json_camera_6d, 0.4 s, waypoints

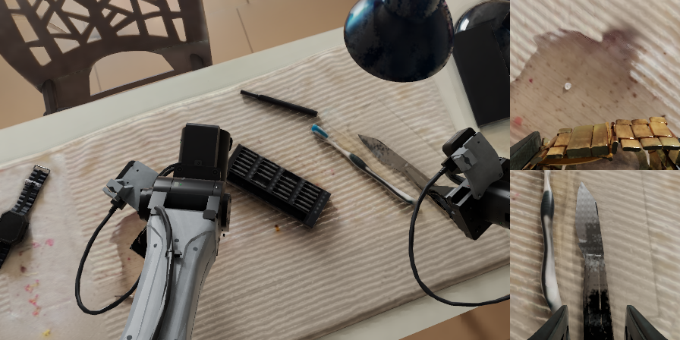R 274 20 806, -45 -23 87, 73 -64 21, 38. L -119 81 775, -32 17 93, 53 -78 33, 75. Camera 824, 0 -32 -95
{"right": {"position": [0.274, 0.020, 0.806], "rotation": [-0.510, -0.730, -0.455, 0.734, -0.645, 0.211], "gripper": 0.038}, "left": {"position": [-0.119, 0.081, 0.775], "rotation": [-0.782, -0.600, -0.165, 0.531, -0.782, 0.326], "gripper": 0.075}}

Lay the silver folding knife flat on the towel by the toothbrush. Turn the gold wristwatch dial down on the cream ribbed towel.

{"right": {"position": [0.274, 0.027, 0.806], "rotation": [-0.516, -0.727, -0.453, 0.722, -0.654, 0.228], "gripper": 0.038}, "left": {"position": [-0.145, 0.049, 0.771], "rotation": [-0.597, -0.562, -0.572, 0.500, -0.819, 0.283], "gripper": 0.065}}
